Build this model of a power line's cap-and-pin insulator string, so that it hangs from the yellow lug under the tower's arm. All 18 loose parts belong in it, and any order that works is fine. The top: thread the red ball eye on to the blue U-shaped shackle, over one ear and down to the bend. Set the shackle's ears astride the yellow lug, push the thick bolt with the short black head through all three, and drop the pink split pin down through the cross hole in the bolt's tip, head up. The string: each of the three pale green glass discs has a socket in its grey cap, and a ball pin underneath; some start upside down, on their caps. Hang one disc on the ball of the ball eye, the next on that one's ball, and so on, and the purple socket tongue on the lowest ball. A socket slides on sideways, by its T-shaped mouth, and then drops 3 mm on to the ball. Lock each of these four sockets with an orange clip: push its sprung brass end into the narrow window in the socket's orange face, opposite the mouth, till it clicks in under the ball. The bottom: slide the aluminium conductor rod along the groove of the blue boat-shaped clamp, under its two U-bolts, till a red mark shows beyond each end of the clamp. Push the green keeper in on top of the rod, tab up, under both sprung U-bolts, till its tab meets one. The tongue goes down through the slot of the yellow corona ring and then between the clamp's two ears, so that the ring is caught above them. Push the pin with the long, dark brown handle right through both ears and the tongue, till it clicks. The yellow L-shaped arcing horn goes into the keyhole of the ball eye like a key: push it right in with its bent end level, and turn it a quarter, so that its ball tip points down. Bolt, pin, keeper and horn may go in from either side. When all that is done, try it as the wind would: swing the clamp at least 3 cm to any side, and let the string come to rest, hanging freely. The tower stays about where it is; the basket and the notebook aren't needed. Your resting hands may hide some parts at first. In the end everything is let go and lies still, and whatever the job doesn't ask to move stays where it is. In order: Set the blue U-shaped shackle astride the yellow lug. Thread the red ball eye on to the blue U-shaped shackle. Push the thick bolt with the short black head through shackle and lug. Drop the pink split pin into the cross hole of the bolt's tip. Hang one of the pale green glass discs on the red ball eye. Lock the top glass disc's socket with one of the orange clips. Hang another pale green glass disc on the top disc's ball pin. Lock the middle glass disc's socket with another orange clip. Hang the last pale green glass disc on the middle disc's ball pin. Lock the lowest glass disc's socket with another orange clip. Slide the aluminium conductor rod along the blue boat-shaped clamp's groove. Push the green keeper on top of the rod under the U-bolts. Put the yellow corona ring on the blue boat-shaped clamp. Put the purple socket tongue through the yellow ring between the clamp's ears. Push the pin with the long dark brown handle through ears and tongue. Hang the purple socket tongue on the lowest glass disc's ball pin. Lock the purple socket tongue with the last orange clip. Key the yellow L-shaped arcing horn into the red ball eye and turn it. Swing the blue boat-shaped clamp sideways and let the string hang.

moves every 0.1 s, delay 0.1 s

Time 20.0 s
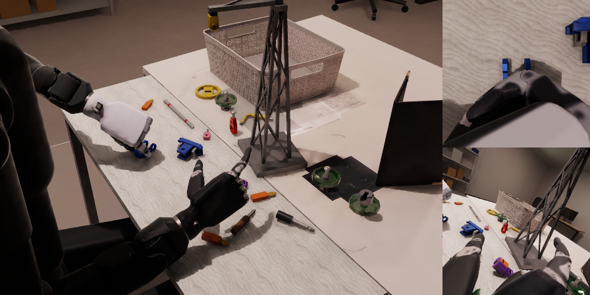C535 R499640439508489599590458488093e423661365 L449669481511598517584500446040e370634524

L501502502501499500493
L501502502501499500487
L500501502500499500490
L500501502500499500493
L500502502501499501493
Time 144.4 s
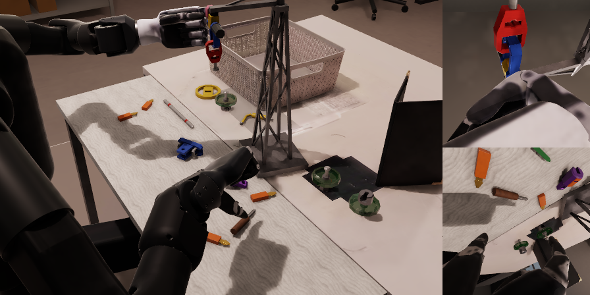C535 R509646419552581527498469595083e476617322 L492582478550442436581504559019e401616529

R528506517498503496500 L487518516499497495500
R528505519498503496500 L484521516499495494500
R530506521497502496500 L479523516500493491500
R527505519498502497500 L481525515500493493500
R527503521497502496500 L480530515502495495500e467533487
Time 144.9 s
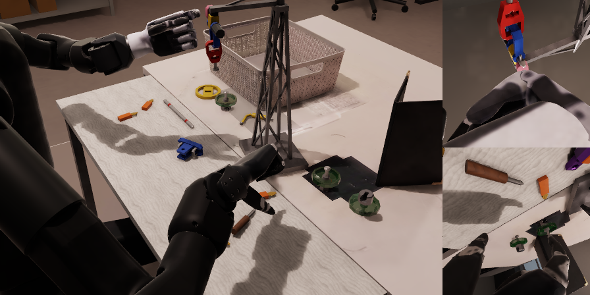C535 R523651425558579520501474597083e482620333 L483587485544435439575490565019e391625527

R528505524496502496500 L477530516504495493500e463533484
R525504523497501497500 L479528518502495494500
R525502525496501496500 L483525518502501495500
R527503527494501495500 L484518518504506494500e474512493
R524501526495501496500 L487513520505505494500e479511492
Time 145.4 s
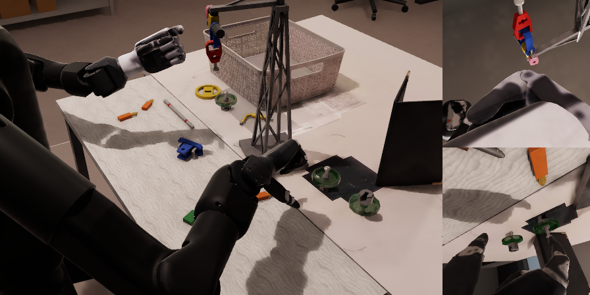C535 R537655435564576510504483599082e488621347 L473598490533434433574474562019e376636522

R523499529495501497500 L481515516506502496500
R525499531493501496500 L474517508509502497500
R522498529494501496500 L475516504509501498500e472513487
R517495528494500496500e512484536 L475511498506495501500e469517482
R514496525494500496500e511482533 L476507492505491503500
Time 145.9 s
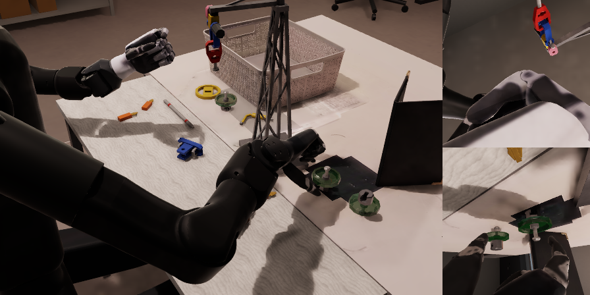C535 R548658445568574500506495600082e492619363 L463603494529442424573462557019e365640518

R515492522495500496500 L476503486504492502500
R511490518497500497500 L482502490502495502500e479513482
R505493512 L485500494502495502500e482513481
R501497506 L486499496502494501500
R500499502 L487498496502495500500
